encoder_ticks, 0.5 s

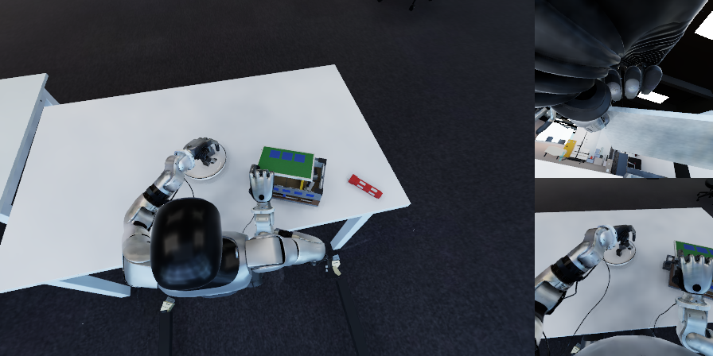R joints -4 -51 61 -37 -97 77 -3, 284 -150 149, 92 -12 -38, -39 -5 -92, 6, tips -9 -87 129, -10 -106 128, 0 -81 80, 14 -82 76, 29 -85 72. L joints -49 26 -39 2 18 32 -30, 382 -15 119, 2 -54 -84, 95 -24 18, 29, tips -7 71 134, -10 114 132, 0 80 80, 14 84 74, 31 84 74. Camera -142 -125 831, 50 -6 -87, -14 -99 0
2003,1471,2747,1630,948,2919,2014,6,-9,-87,129,-10,-106,128,0,-81,80,14,-82,76,29,-85,72,1488,2346,1602,2070,2251,2407,1711,29,-7,71,134,-10,114,132,0,80,80,14,84,74,31,84,74

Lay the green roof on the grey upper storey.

2045,1529,2742,1687,1074,2912,1806,0,-9,-87,129,-10,-106,128,0,-81,80,14,-82,76,29,-85,72,1488,2346,1602,2070,2251,2407,1711,32,-7,72,134,-10,114,132,0,80,79,14,84,74,31,84,74
